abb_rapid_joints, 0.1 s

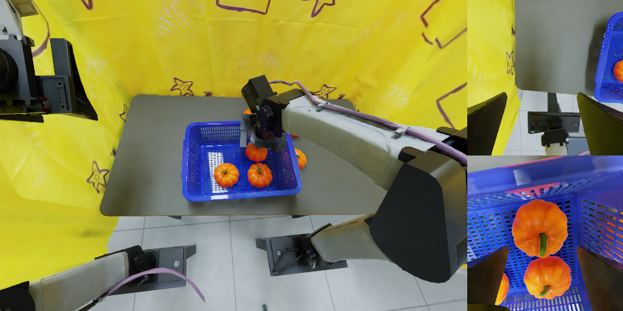R joints 22 97 67 -43 13 29, 319 -126 68, 34 -10 -93, -17 -98 5, 87. L joints 10 85 111 -87 4 9, 276 275 317, 50 2 -86, 1 -100 -1, 87. Camera 59 7 564, 42 -8 -90, -9 -100 5
T_ROB_R: MoveAbsJ [21.6,96.9,66.9,-43.2,12.8,29.0], vmax, fine, tool0;
T_ROB_R: g_MoveTo 86.8;
T_ROB_L: MoveAbsJ [10.5,84.7,111.4,-86.7,4.3,9.0], vmax, fine, tool0;
T_ROB_L: g_MoveTo 87.0;

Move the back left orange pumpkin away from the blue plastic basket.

T_ROB_R: MoveAbsJ [19.0,94.2,78.6,-54.1,13.2,29.6], vmax, fine, tool0;
T_ROB_R: g_MoveTo 87.0;
